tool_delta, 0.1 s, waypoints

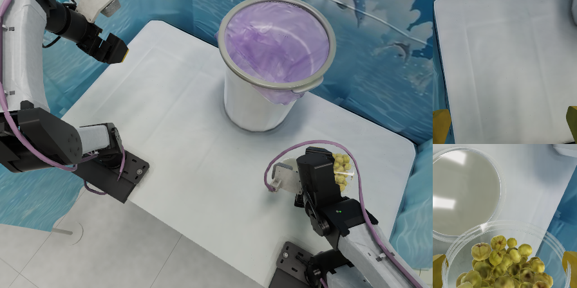R 254 673 213, 23 74 63, 8 -66 74, 93. L -254 499 480, 34 85 40, 78 -1 -63, 94. Camera 758, 1 92 40, 100 -1 0

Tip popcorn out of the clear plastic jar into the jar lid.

R496502504497490497489 L500500500500500500501
